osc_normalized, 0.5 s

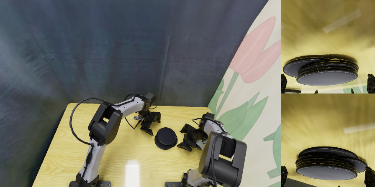R 242 -242 45, 22 46 -86, -94 35 -5, 91. L 308 -100 48, -21 -48 -86, 86 -51 8, 93. Camera -116 -5 816, 68 -1 -74, 0 -100 1

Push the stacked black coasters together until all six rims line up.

[0.015, 0.027, -0.017, 0.016, -0.022, 0.006, -0.97, -0.008, -0.066, -0.002, -0.060, -0.013, -0.028, -1.00]
